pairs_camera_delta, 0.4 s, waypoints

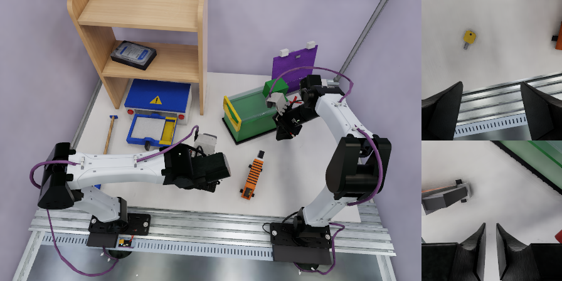R 247 -18 894, -51 30 80, 52 -64 57, 13. L -36 117 785, 14 -3 99, 96 25 -13, 72. Camera 888, 2 -52 -85

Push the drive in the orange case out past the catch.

R: position x=-15 y=+21 z=-4 rotation rx=-10.4 ry=-0.5 rz=-10.1 grip=-12 | L: position x=+66 y=-4 z=-5 rotation rx=+3.2 ry=+1.9 rz=+0.3 grip=-1
